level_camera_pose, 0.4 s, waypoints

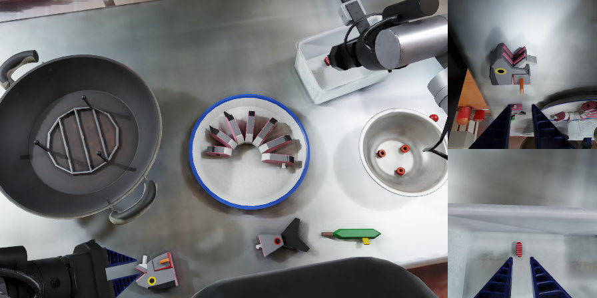R 268 782 486, -23 84 49, 91 1 41, 21. L -173 745 2, 52 84 15, -28 -1 96, 25. Camera 838, 0 95 31, 100 0 0
R567695372477584549591501541021 L457686251552584515472499596025

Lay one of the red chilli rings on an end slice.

R569678369477584549591501542022 L457686251553584515472500596026
